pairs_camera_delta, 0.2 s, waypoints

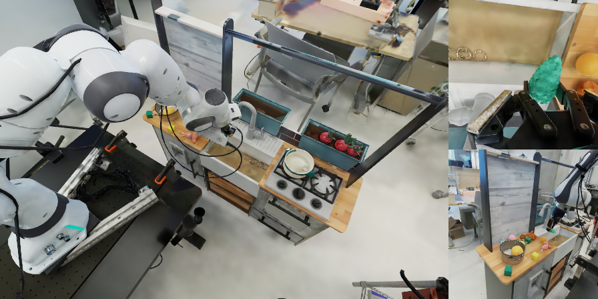R -9 -80 1065, 7 29 95, -89 -41 19, 45. Camera 926, 0 -53 -85

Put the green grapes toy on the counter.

position x=-103 y=-60 z=-5 rotation rx=-6.7 ry=+3.2 rz=+9.1 grip=-40
